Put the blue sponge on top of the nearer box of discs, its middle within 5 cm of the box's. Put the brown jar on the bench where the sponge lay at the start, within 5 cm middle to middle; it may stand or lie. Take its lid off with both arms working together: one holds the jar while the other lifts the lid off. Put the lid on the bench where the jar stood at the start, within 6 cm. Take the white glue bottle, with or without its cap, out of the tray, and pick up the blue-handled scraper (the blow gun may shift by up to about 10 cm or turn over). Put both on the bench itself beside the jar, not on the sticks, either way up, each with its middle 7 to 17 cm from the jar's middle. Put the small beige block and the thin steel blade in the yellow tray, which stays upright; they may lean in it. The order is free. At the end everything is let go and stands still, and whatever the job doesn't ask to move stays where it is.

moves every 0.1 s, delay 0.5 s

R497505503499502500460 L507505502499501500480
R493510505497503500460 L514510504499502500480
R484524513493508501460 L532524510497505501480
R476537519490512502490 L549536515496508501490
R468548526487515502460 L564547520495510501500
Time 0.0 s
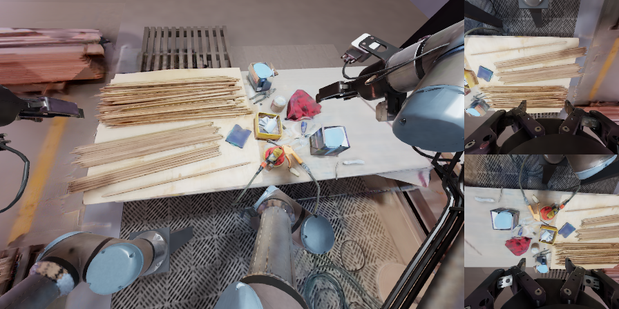C567 R581585335491588546401498484087 L402585310494588547401501487087

R463555530485518503460 L574554522494512501500
R459560532484519502460 L580559524493513501500
R457562533483520502460 L583561524493514501500
R456563533483520502460 L585562524493514502500
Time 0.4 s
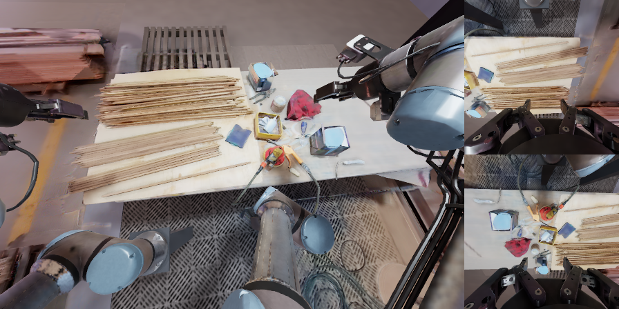C567 R580588337492589544401497487072 L406588311495589546401500488069

R456564533482520502466 L586563524493514502500
R456563533483521502481 L586563524493514502500
R456563534483521502491 L586563524493514502500
R456563534483521503494 L586563524493514501500
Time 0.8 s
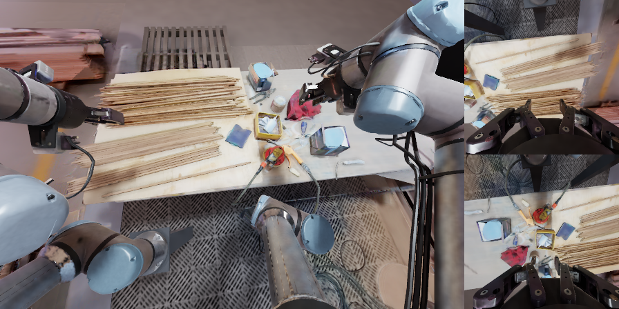C567 R570602344495595532400494503033 L425602317499591541400499499067

R456563534483521503500 L586563524492514501500
R456563534482520503500 L586564524492514501500
R456563534482520503500 L586564524492514501500
R456563533482520502500 L587563525493514501500
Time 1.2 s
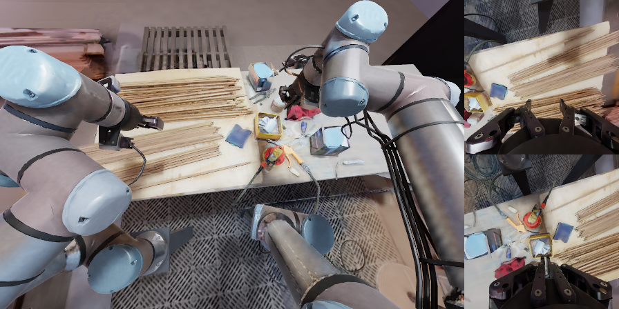C567 R561616351497598520402493519004 L442615323502593536400498510067

R456563533482520502500 L587562525493514501500
R458562531484519502500 L587562525493514501500
R460561529485518502500 L587563525493514501500
R467558523488514502500 L583561524493513501500
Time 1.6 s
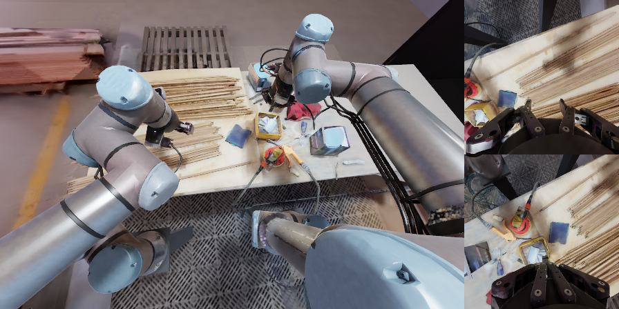C567 R551631359497600506407495537000 L463630329504595530402498521067

R472555517491510502500 L579559522494511501500
R479549511494507501500 L566551518496508501500
R484543508497504501500 L555544514497506500500
R489533505 L540533509499503500500
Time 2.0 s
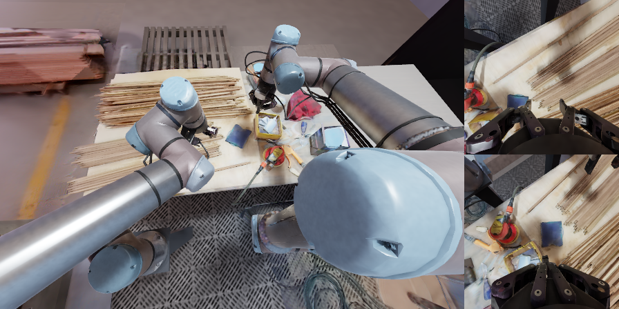C567 R541646367495600492415500552000 L483645335506597523405498532067

R493525503 L528524506
R495516501 L518515504
R497510500 L511508502
R498505500 L506504502
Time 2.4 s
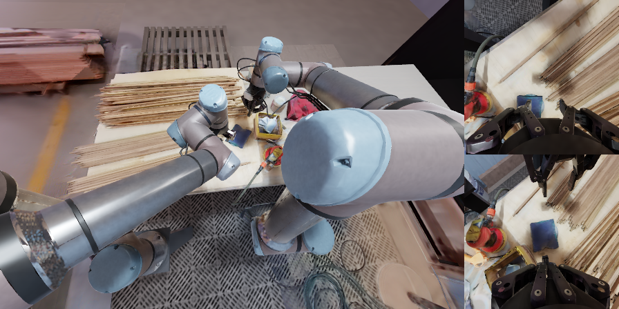C567 R534659372492598484420504560000 L502659340507598517409499541067

R499503500 L503501501
L502500501
hold
hold
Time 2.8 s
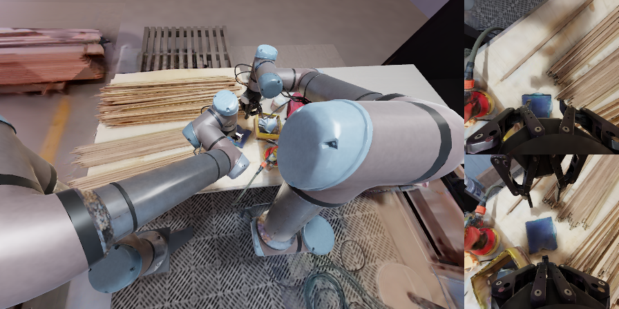C567 R532666373492598483421504561000 L510666342508598516410500543067

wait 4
R500504500500497499500 L502505499
R500508500500495499500 L503509497
R501520501499488498500 L508521493
R501531501498483498500 L511532489
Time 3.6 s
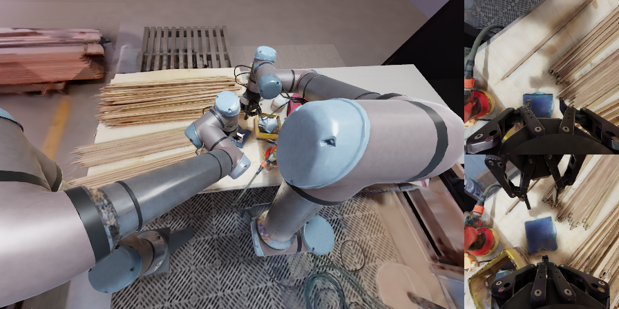C567 R531666373492598483421504561000 L511667342508598517410500543067

R501538501498481498500 L512541488
R501542502498482498500 L511546489499501500500
R501538502499487498500 L507544492
R501534501500491499500 L504541495
R501528500500495499500 L502533497
R501522499 L501526498
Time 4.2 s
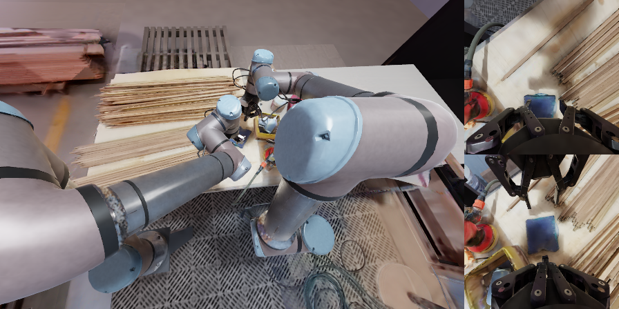C567 R531671372494598482416505555000 L513670341508598517410500543067

R501515499 L500519498
R500511499 L500513498
R500506498 L500508500
R499504497 L501505502
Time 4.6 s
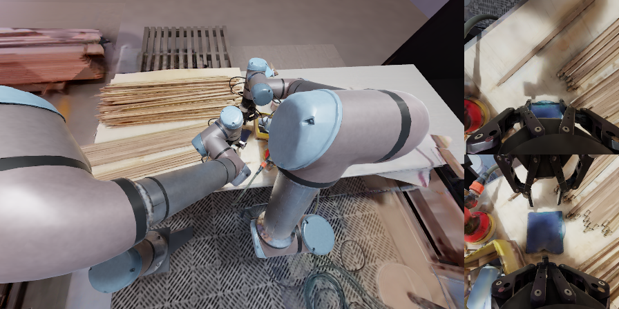C567 R531681373498598480410507544000 L515682339508598516410500544067

R498502495 L501503504
R498501494 L502502505
R497500494 L502501506
R498499495 L502501505
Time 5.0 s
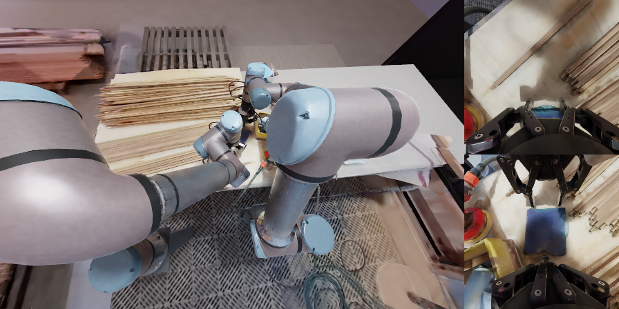C567 R531684373498598480410507543000 L515686339508598516410500544067

R498498496 L501501504
R499498498 L501501503
R498496498 L500497502
R498493498 L500493501
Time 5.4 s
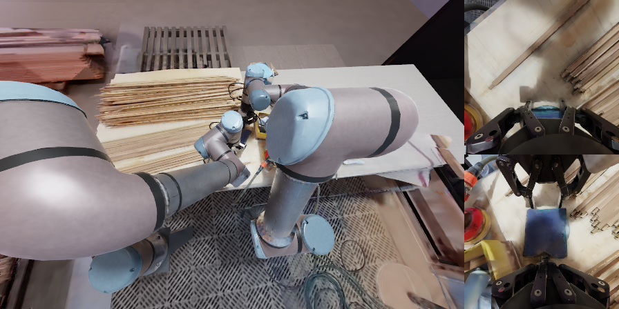C567 R531685372498598480410507542000 L516686340508598516410500544067

R496483498 L497483501
R495474498499502500500 L495474502501502500500
R493459498500506500500 L489458505501506500500
R492448499500510500500 L484446507501510500500
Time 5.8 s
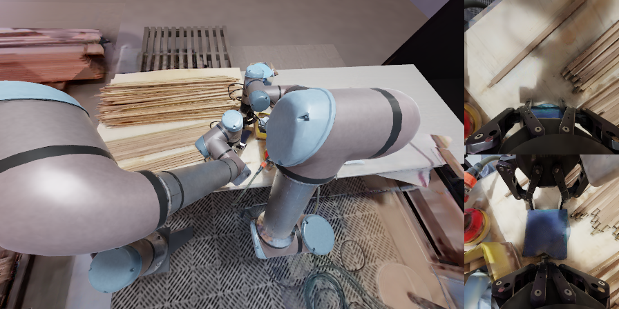C567 R531685371499598481410507543000 L516687341508598516410500544067

R490438499500513501500 L480436509501513499500
R490431499500516501500 L477429511500516499500
R490432498500516501500 L477430511500516499500
R491435498500516501500 L478434511500516499500
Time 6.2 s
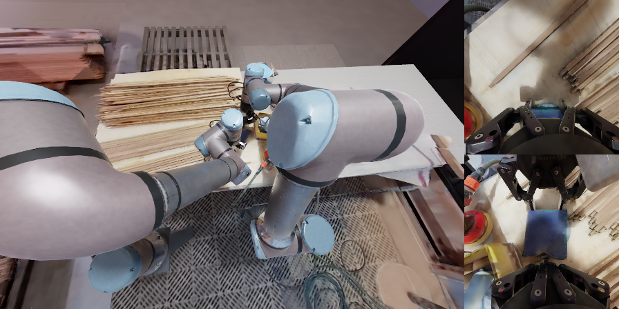C567 R530681371499598480410507543000 L515683341508598516411500545068

R492447498500513500500 L483446510501513499500
R494459498499510500500 L487457508501510499500
R495473498499506500500 L492471506501507499500
R496483499499504500500 L496482504501504499500
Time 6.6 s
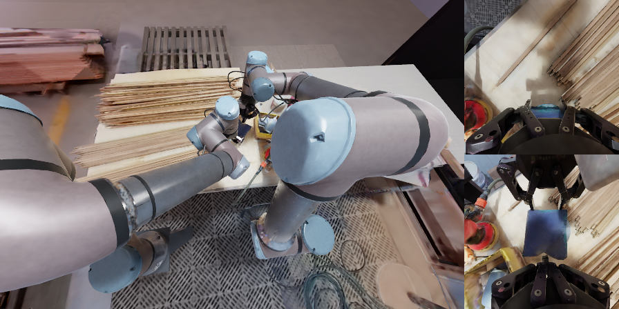C567 R528667371496598481416507553000 L510669343509599515416500554068

R497490499 L498489502
R497494499 L500493501
R498496499 L501495501
R498497499 L501496501
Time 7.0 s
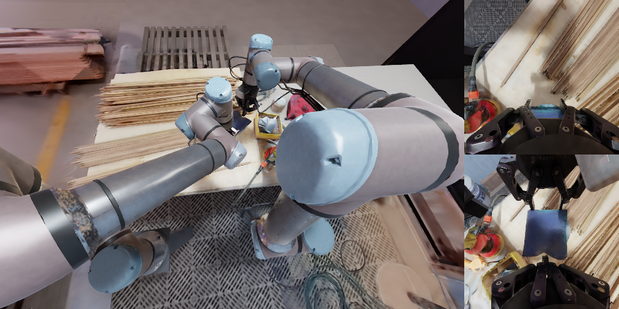C567 R527656371495598481421507561000 L506658345511598514422500562068

R498498499 L501497501
R498498499 L501497501
R498498499 L501497501
R498498499 L501497501
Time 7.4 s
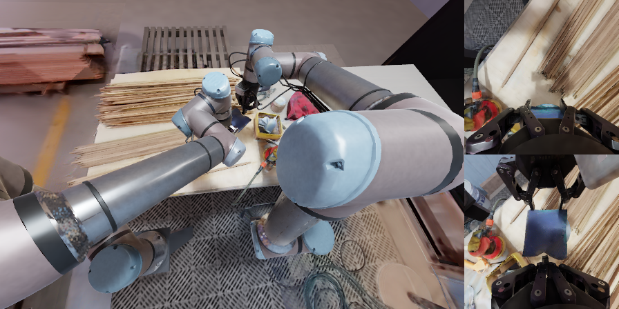C567 R527653371494598481423508563000 L505655345511598514423500564068

R498498499 L501497501
R498498499 L501497501
R498498499 L501497501
R498498499 L501497501
R498498499 L501497501
R505497498500501501500 L506496501500502499500
R511496497500503501500 L512495502501504499500
R529493494500508501500 L525493503502508498500
R544492492500512501500 L538492504503512497500
R558490490500516501500 L549490506503516496500
R568489488500519500500 L558489507504519496500
R573489487500520500500 L563489507504520495500
R576490486500521500500 L565489507504521495500
R576491485500521500500 L567491507504521494500
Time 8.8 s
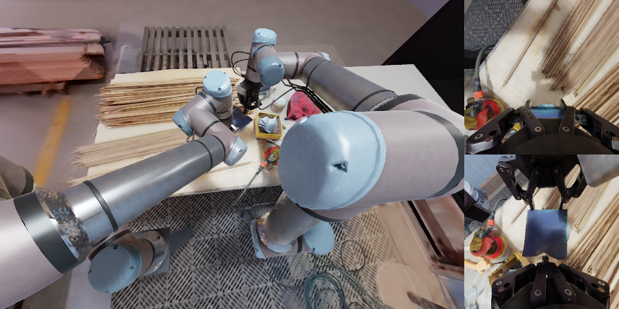C567 R531652370493598481425507566000 L508654346512598514426500567068

R577493484500521501500 L568492507504521494500
R577494483500521501500 L569494506503521494500
R576496483500521501500 L570495506503521494500
R576496482500521500500 L570496505503521494500
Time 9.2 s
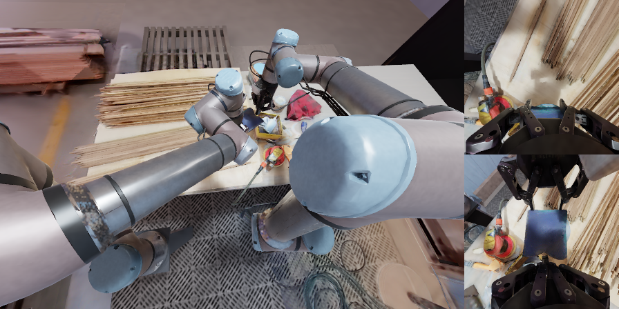C567 R548650368491598483437507577000 L521652348518597514437500578068

R575497482500520500500 L571496505503521494500
R568497483500519500500 L565496505503519494500
R562497485500517500500 L561497504502518494500
R549498487500513500500 L548497503502514495500
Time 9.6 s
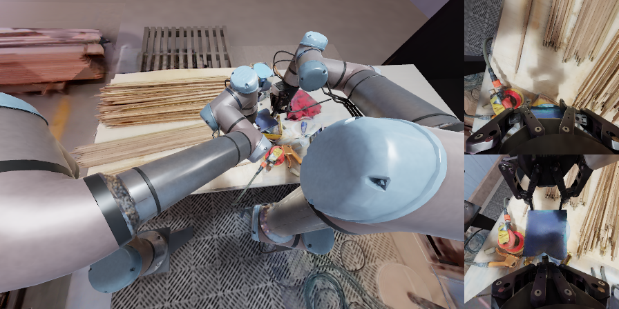C567 R567648365488598485451507587000 L537651349524596513452500587068

R537498490500510501500 L538497502501511496500
R523499493500507501500 L525497501501507497500
R513499495500504501500 L516498501500504498500
R506499497 L509498500
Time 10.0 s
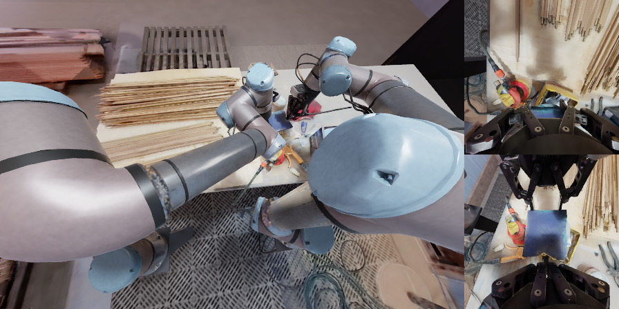C567 R584647361486598487466507594000 L553650351530595511467500594068

R502499498 L506499500
L504499500
L503499500
R498500499 L502499499
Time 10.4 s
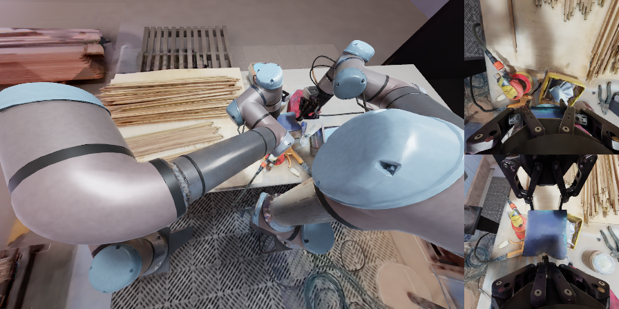C567 R592647359485598489473507596000 L560650351534594509474500597068

R498500499 L502498499
R498500499 L502498499
R498500499 L502498499
R498500499 L502498499
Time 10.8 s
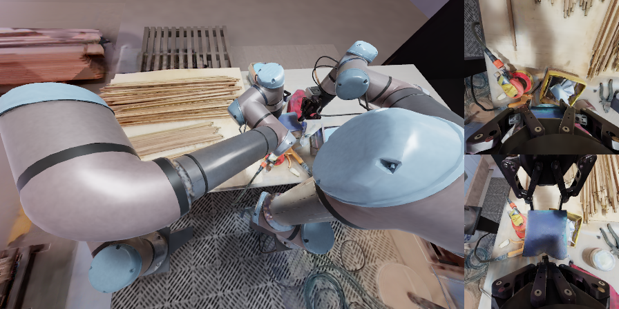C567 R594647359484598489475507597000 L562650351534594508475500597068

R498500498 L502498499
R498500498 L502498499
R498499498 L502498499
R498499499 L502498499
R504499497499501500500 L508498500501502499500
R510499496499503500500 L514498500501503498500
R527498493500506500500 L530497501501507497500
R542498490500510500500 L545497501501510496500
R556497487500513501500 L558496502501513495500
R564497484500514501500 L567496501501515494500
R569498483500515501500 L572497501500516494500
R570498482500515501500 L574497500500516494500
R571499482500515501500 L575498500500516494500
R570500482499515502500 L575498499500516494500
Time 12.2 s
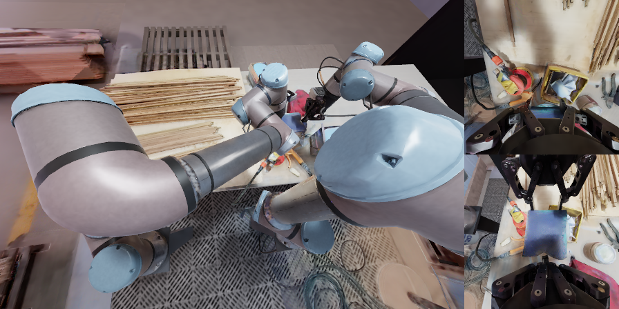C567 R601647358484598490481507598000 L569650352536593507481500598068

R570501481499515502500 L575499497500515494500
R569502481499514502500 L574499496500515495500
R568503481500514502500 L574500495500514495500
R568503481500513502500 L574501495499514495500
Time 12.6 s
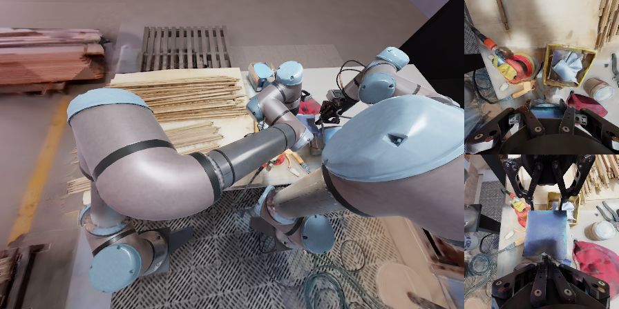C567 R618646354483598492493507600000 L586649353541591502494500600068

R563506482500512502500 L569503494499512495500
R558508483500511502500 L564506494499511496500
R543515487500508502500 L548513495499508497500
R529521491500505502500 L533519496499506498500
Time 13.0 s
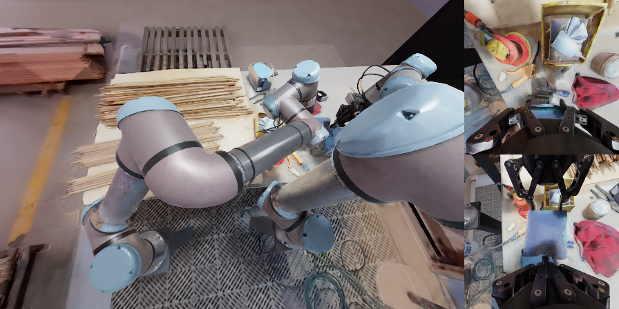C567 R636647350481598494505507600000 L603649353545589497506500600068

R516521495500503502500 L520520496500504499500
R508520497 L511519497
R503515498 L506515497
R501511499 L504510498
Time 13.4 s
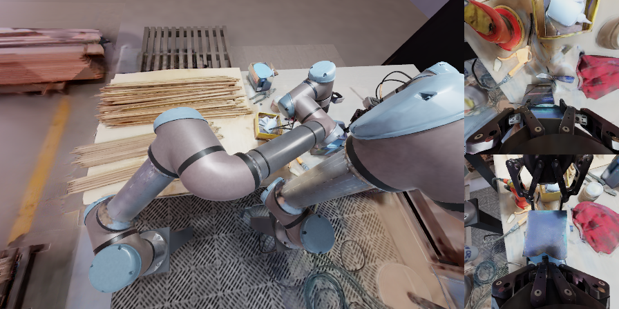C567 R649648347480598496514507599000 L617650352547588493515500599068

R500506499 L503506498
R499504499 L502504498
R501502499 L499502498
R503501499 L497501499
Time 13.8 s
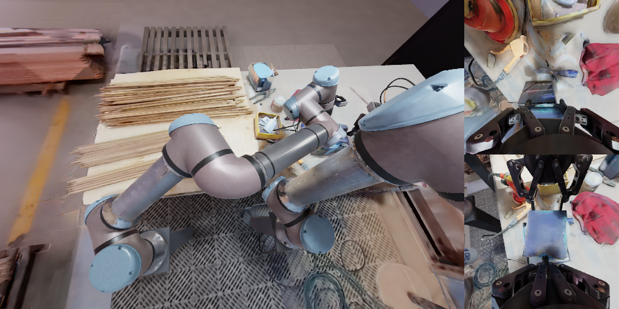C567 R655653345478598497518507598000 L623655352548587491518500598068

R506499498 L494499499
R508496498 L492496500
R508496498 L493494500
R507496499 L494494501
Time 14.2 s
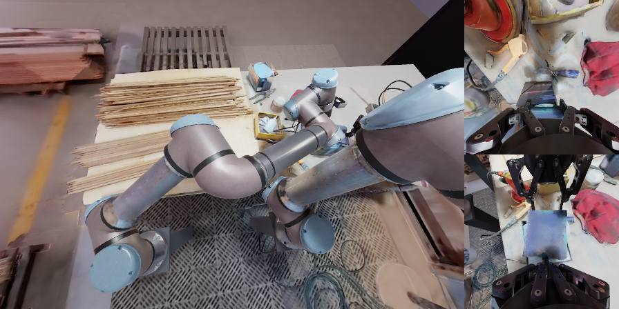C567 R655655345478598497518507598000 L624656352548587491519500598068

R505497499 L496496501
R503498499 L498497500
R502499499 L498497500
R502499499 L499497500
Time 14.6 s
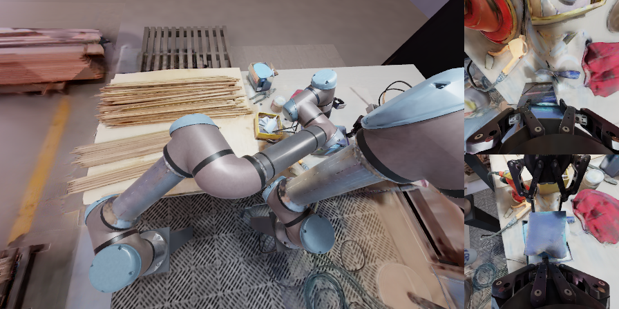C567 R656654345478597497518507598000 L623657351548587490519500598068

L499497500
L499498500
hold
hold
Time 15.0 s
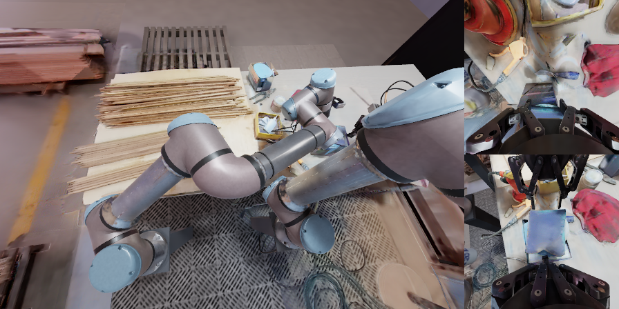C567 R657654344478597497518507598000 L622656351548587490519500598068

hold
hold
R501496500 L498497501
R503492500 L496493501
R507485496499504499525 L486487504499496501500
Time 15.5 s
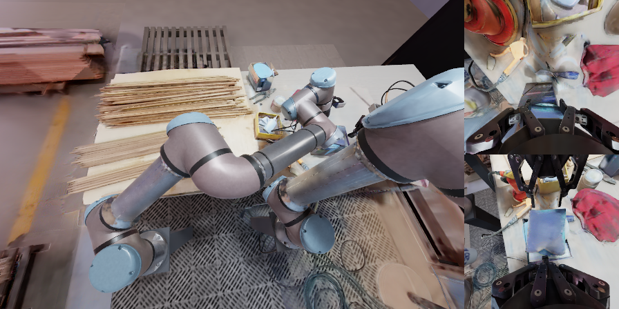C567 R658654344478597497518507598000 L622655351548587490519500598068

R510479493499508499525 L478482506498493502500
R508481485498521497525 L463487511496481507500
R506486477497534495525 L451494515494471511500
R502492471496545494517 L441501518493461515500
R499498467495552493500 L435506520492455517500
R498501465495556493500 L432508521491452519500
R497502463495557493500 L430509522491451519500
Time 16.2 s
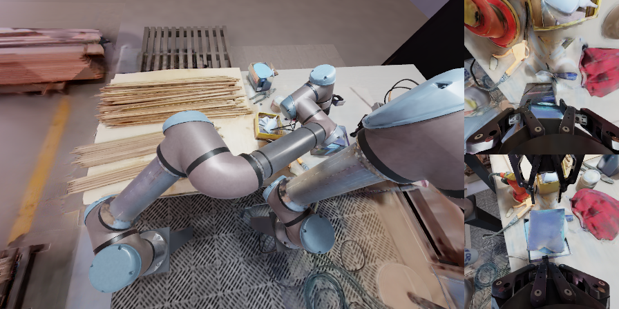C567 R659650343478598497522508597007 L618652352547588491515501599068

R497503463495558493500 L429510522491450519500
R497503462495558493500 L429510522491450519500
R497503462495559493500 L429510521491450519500
R497503462495559493500 L429510521491450519500
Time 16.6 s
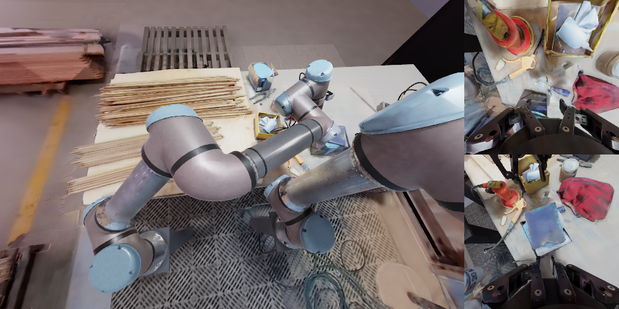C567 R660648336483599501556509582025 L604652357537593499482508598068

R496507464495556493500 L435509519491454518500
R496512466495554493500 L441507518492458516500
R495521471496548494500 L454505514494467513500
R494529475496543495500 L464506511495475510500
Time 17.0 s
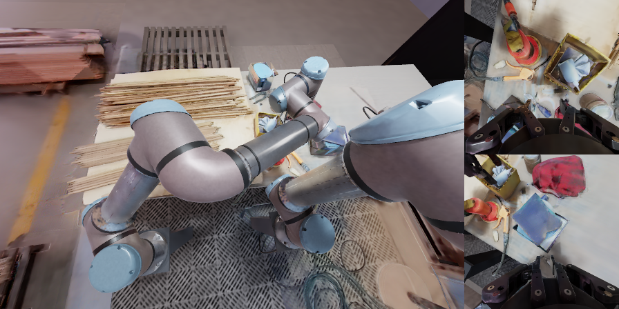C567 R660649327490599503588508546025 L587655362521598504443509582068

R492540481498536497500 L477506507497484507500
R491549485498530498500 L486505504498490504500
R491551489499523499500 L493504503499495503500
R491551492500519500500 L497503502500497502500
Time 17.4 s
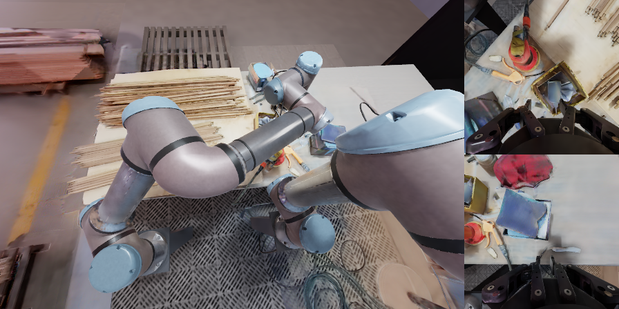C567 R659651319497600502600503501025 L572656366506600502416504554068

R492542494500514500500 L498503501
R493533496500510500500 L499503501
R495522497500506500500 L500503500
R497513499500504500500 L500502500
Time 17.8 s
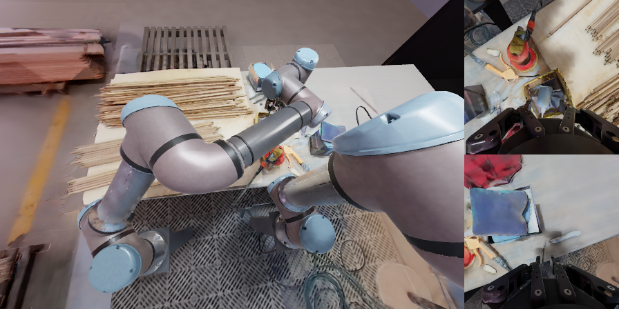C567 R657660314500600500596500472025 L567657368501600500410501543068

R498508499
R499504500
R499503500
R499502500
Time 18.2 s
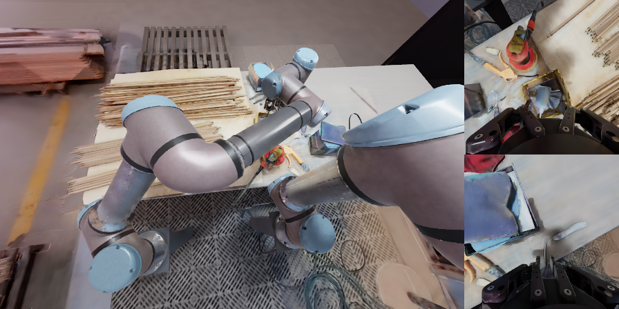C567 R656670313500600500592500462025 L566657368500600500409500541068

hold
hold
hold
hold
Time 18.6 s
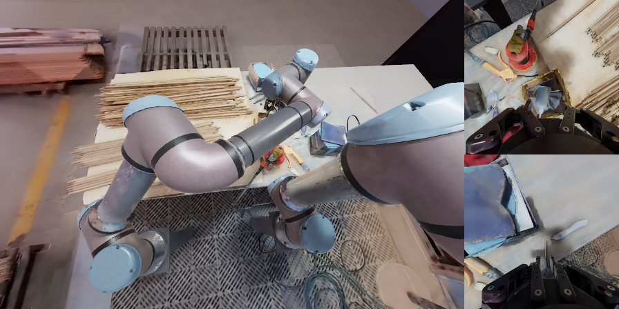C567 R655671313500600500592500460025 L566658368499600500409499541068

hold
R500506499500499500500 L501507500500502499500
R500512497500498500500 L502515501500503499500
R501524495500496500500 L502529501500506500500
R502533493500495500500 L503542502500508500500
R502536492500495500500 L502548502499508500500
R502536493500495500500 L502549502499507500500
R502530494500497500500 L501545501499505500500
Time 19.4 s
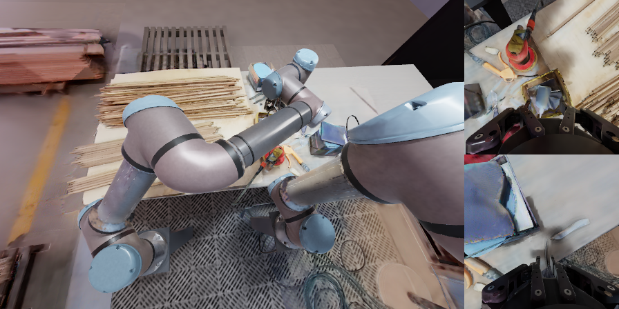C567 R655672313500600500592500460025 L566658368500600500409500542067

R501525496 L500540501
R501518497 L500532500
R501513498 L499525500
R501508499 L499518500
